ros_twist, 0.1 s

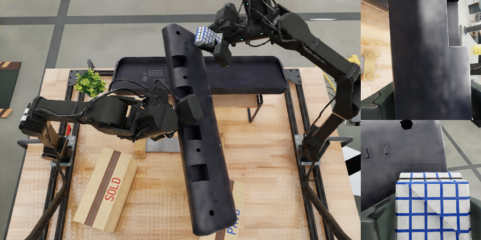R 254 -56 357, 21 84 -49, 97 -22 5, 54. L 2 -18 352, 42 -72 -55, 0 -61 79, 56. Camera -305 13 1015, 41 0 -91, 0 -100 0

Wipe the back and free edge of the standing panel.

right_twist: {linear: {x: 0.099, y: 0.025, z: -0.008}, angular: {x: 0.01, y: 0.04, z: -0.05}}
right_gripper: {position: 0.040}
left_twist: {linear: {x: 0.000, y: 0.000, z: 0.000}, angular: {x: 0.00, y: 0.00, z: 0.00}}
left_gripper: {position: 0.040}
